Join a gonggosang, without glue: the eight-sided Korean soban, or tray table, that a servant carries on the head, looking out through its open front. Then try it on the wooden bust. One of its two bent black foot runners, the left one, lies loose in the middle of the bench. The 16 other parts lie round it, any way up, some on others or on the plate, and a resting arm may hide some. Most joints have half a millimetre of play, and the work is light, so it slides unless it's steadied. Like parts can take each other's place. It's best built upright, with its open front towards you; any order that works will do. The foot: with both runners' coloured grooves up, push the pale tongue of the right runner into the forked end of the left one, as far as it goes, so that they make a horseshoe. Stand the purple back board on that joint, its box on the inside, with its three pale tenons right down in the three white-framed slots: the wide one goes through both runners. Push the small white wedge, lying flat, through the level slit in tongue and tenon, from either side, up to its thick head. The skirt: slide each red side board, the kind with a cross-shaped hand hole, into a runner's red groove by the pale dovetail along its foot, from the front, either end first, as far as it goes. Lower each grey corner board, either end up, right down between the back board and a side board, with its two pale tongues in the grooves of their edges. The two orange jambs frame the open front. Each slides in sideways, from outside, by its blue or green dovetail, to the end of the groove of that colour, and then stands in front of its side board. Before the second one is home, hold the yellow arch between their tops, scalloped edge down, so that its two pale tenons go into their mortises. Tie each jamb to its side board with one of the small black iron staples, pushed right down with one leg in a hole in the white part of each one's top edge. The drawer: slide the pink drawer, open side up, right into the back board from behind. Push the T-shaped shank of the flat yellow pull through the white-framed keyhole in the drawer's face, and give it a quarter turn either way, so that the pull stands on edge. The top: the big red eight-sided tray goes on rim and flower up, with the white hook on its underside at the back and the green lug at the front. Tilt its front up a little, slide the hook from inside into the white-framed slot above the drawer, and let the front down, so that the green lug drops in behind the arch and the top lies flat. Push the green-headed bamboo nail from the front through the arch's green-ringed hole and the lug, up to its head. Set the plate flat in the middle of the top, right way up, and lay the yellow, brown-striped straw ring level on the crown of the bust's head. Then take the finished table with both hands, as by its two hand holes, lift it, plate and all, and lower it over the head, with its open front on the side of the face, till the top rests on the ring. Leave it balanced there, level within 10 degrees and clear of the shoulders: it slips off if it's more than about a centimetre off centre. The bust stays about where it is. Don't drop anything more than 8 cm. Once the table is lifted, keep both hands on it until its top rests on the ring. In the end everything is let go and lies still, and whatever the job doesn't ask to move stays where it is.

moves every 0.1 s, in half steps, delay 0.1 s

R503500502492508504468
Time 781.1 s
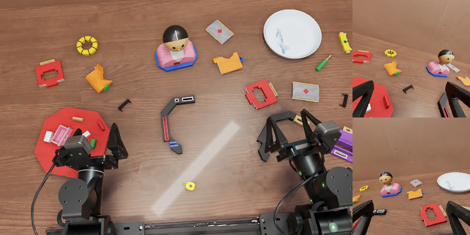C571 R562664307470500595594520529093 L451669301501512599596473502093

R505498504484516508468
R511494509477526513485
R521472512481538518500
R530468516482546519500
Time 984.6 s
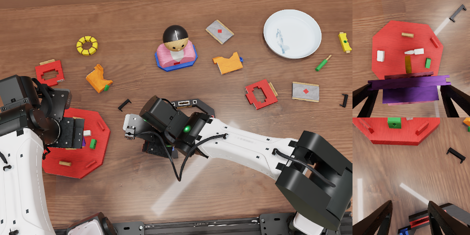C571 R474696303445583511511494599047 L430675302496597525600505496080

R439474493485466516500 L497450495521462496490
R441476497485468516500 L498454496518464497490
R450478499485470516500 L497450498524460496490
R457478499488472516500 L496448502525458497490
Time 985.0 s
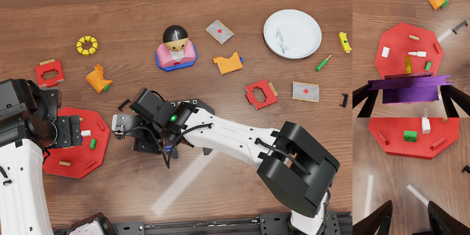C571 R467696301442582495497503600047 L429671301493595530599504513080

R465476503490478515500 L498452503525464497490
R473482502494486513500 L501464506520474498490
R476486501497492510500 L502474507514482498490
R477490500499496507500 L505480507512486497490
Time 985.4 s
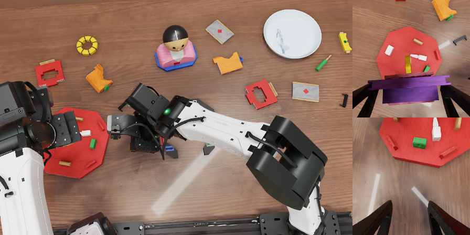C571 R464696301441580486488508599047 L428668301489593534596501529080

R474494500501498506500 L507480508511488499490
R476494501502500507500 L507480508511488499490
R476492501502500507500 L507480508511490499490
R479492501 L505480507511494499490
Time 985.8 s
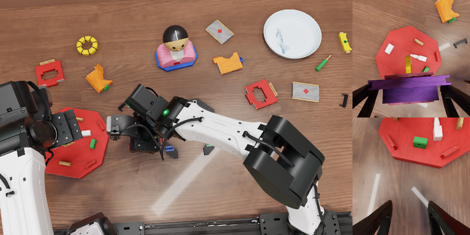C571 R464698301441580486488508599047 L428668301488593534594500534080

R485494503 L505480507510496500490
R486492504 L505478507512498502490
R486492504 L504478508512498502490
R486492504 L503480505510500500490
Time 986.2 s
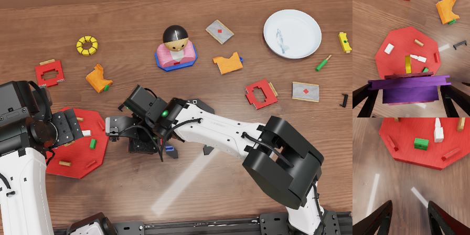C571 R463698300441580487487507599047 L428667302487593535593499536080

R488492503 L503486502506500499490
R488490503 L502490504
R490488503 L500492503
R493490499 L500492503
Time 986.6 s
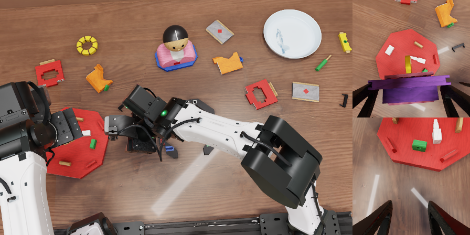C571 R462698301440579487488507599047 L428666302487592537593499537080

R497496498 L500492503
R497496498 L500492503
R498496499 L500492503
L500492503
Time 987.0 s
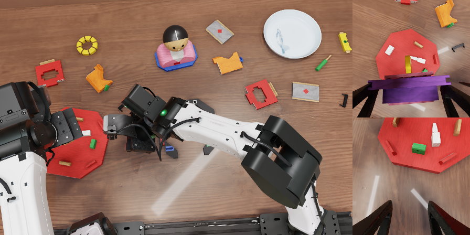C571 R462697301440579487488507599047 L428666302487592537593499537080

L500492503
L500494503
hold
hold
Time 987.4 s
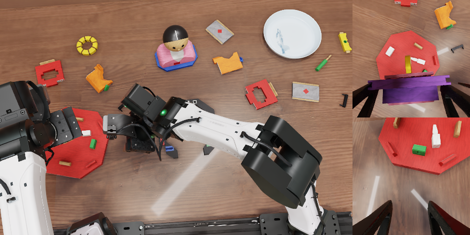C571 R461697301439578487488507599047 L428665302486592538593499537080

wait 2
L496500505496490492490
L491498508495480483490
L488506511490470477490
L490520510488464473490
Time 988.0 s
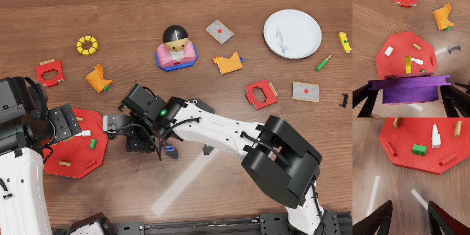C571 R461697301439578487488507599047 L428664303489593536591495540080

L490530510487458472490
L488532508485456470490
L487534507485454470490
L485534509485454470490
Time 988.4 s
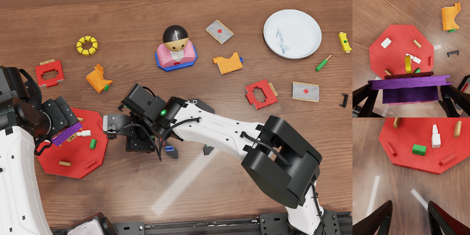C571 R461697301439578487488507599047 L426667305496596528581487557080

L485538509485454470490
L484540510485454470490
L484542508485454470490
L484542508485454470490
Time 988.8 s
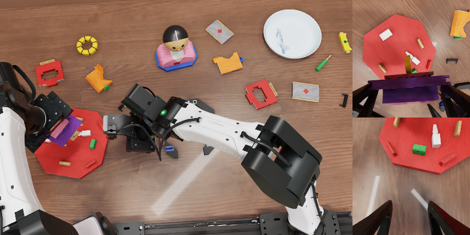C571 R461697301439578487488507599047 L423671308504598521565482574080

L485542509485454470490
L485542509484456469490
L488544508484456469490
L488544508484456469490
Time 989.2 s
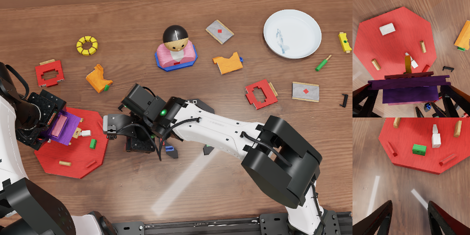C571 R461697301439578487488507599047 L419677310514598516545479587080

L489544507484454469490
L491542505484454469490
L493542505484454469490
L495542503482456468490
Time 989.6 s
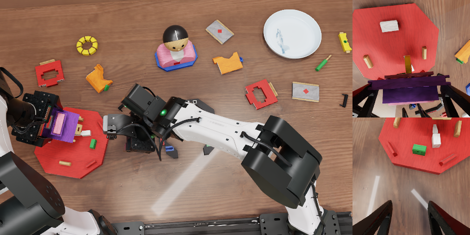C571 R461697301439578487488507599047 L416683312524596514523481595080

L496540505482456468490
L498538503482454468490
L500532500484460472490
L501528498487464474490
